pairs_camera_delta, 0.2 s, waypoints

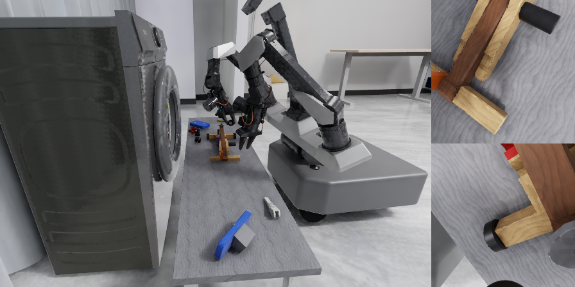R 84 -116 1299, 37 74 56, -86 5 50, 33. L 126 17 1028, -23 85 48, 81 -11 58, 32. Camera 770, -1 -93 -37

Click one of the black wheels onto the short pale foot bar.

R: position x=+28 y=-3 z=-30 rotation rx=-3.8 ry=-17.3 rz=-6.6 grip=-33 | L: position x=-8 y=-15 z=-10 rotation rx=-2.4 ry=+16.3 rz=+3.8
